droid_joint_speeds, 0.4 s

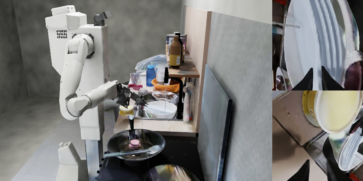R joints -6 -53 55 134 62 -3 60, 295 -53 258, 29 41 -86, 37 79 50, 24. L joints -25 16 -20 -115 -66 30 22, 434 137 190, 83 -3 -56, -54 -28 -79, 12. Camera 548 -1750 1010, -10 93 -34, 99 11 0

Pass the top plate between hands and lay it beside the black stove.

[0.00, 0.00, 0.00, 0.00, 0.00, 0.00, 0.00, 0.72, 0.00, 0.00, 0.00, 0.00, -0.01, 0.01, 0.01, 1.00]
